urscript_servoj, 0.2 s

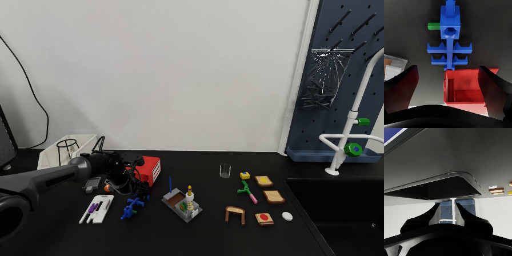R joints -27 22 -7 -6 25 7, 160 -405 102, 74 -43 -53, 51 86 3, 25. L joints -12 124 -95 -2 41 4, 512 189 62, 51 -15 -85, 28 96 -1, 80. Camera -1 -16 531, 92 0 -39, 0 -100 0
servoj([-0.4732, 0.3809, -0.1279, -0.1054, 0.4306, 0.1240]) # right
rq_move(181) # right
servoj([-0.2144, 2.1581, -1.6620, -0.0384, 0.7084, 0.0671]) # left
rq_move(16) # left

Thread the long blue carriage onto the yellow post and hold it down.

rq_move(182) # right
servoj([-0.2143, 2.1647, -1.6426, -0.0403, 0.6847, 0.0700]) # left
rq_move(15) # left
